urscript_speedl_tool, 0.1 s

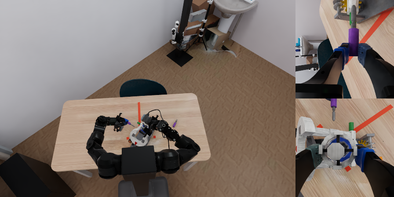R -25 1109 440, -51 79 34, 53 -3 85, 48. L -168 1196 504, 84 49 23, -37 83 -43, 15. Camera 1334, -1 86 51, 100 1 0

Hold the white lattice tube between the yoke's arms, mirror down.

speedl(in_tool([-0.002, -0.013, 0.021, -0.02, 0.03, 0.01]), a=5) # right
rq_move(245) # right
speedl(in_tool([0.000, 0.000, 0.000, 0.00, 0.00, 0.00]), a=5) # left
rq_move(255) # left
